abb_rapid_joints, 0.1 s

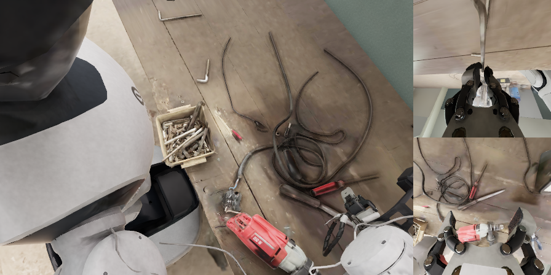R joints -46 -18 72 -114 -15 15 80, 460 -348 220, 55 14 -82, 26 -97 1, 120. L joints -55 -46 88 -90 -38 -6 -60, 347 475 104, -20 10 -97, -17 -98 -7, 5. Camera 145 -233 775, 14 30 -94, 91 -42 0
T_ROB_R: MoveAbsJ [-46.3,-18.2,71.7,-114.0,-15.2,14.6,79.7], vmax, fine, tool0;
T_ROB_R: g_MoveTo 120.2;
T_ROB_L: MoveAbsJ [-54.7,-46.2,87.6,-89.7,-37.8,-5.9,-59.7], vmax, fine, tool0;
T_ROB_L: g_MoveTo 4.6;

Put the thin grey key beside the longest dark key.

T_ROB_L: MoveAbsJ [-48.1,-44.9,85.2,-84.2,-35.1,-8.8,-58.1], vmax, fine, tool0;
T_ROB_L: g_MoveTo 0.0;
